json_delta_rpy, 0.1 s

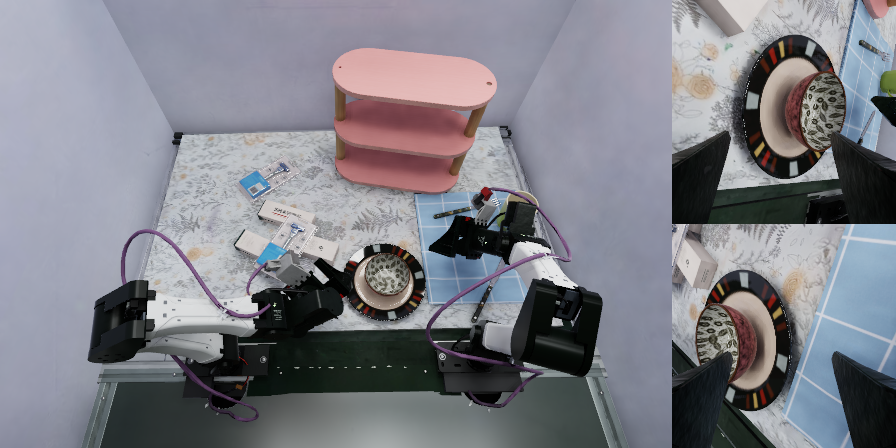R 260 -240 97, 53 66 -53, 27 -73 -63, 82. L 154 39 110, 80 -29 -53, 22 -67 71, 82. Camera -184 27 957, 51 1 -86, -1 -100 -2

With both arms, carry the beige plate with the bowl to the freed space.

{"right": {"position": {"x": -0.5, "y": -0.3, "z": 0.7}, "rotation": {"roll": 0.0, "pitch": 0.3, "yaw": 0.0}, "grip": 1.00}, "left": {"position": {"x": -0.2, "y": 0.7, "z": -0.2}, "rotation": {"roll": 0.1, "pitch": 0.0, "yaw": -0.1}, "grip": 1.00}}
